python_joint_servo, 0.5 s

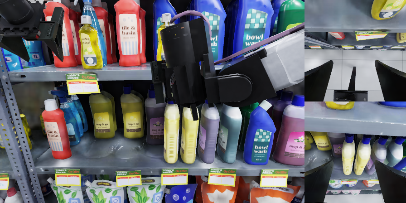R joints 66 85 55 17 68 6, 292 -52 -44, 100 -3 -8, -3 -99 10, 86. L joints -10 69 97 -68 -9 -7, 275 305 58, 76 3 -64, 3 -100 -1, 87. Camera -143 5 76, 94 5 -33, 4 -100 -2
right.servo_j([1.154, 1.490, 0.963, 0.302, 1.181, 0.108])
right.gripper.move(0.086)
left.servo_j([-0.173, 1.203, 1.685, -1.193, -0.161, -0.119])
left.gripper.move(0.087)

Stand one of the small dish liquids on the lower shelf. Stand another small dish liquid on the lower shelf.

right.servo_j([1.160, 1.410, 1.187, 0.040, 1.031, 0.142])
right.gripper.move(0.087)
left.servo_j([-0.374, 1.148, 1.603, -1.070, -0.389, -0.245])
